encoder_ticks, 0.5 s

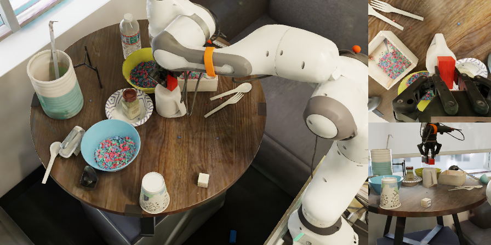R joints -1 1 4 -106 -1 106 6, 564 20 149, -1 0 -100, 4 100 0, 30. Camera -8 696 1284, 33 -43 -84, -79 -61 1
2034,2054,2088,846,2041,3255,2111,30

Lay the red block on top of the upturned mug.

2034,2057,2088,822,2041,3283,2112,0
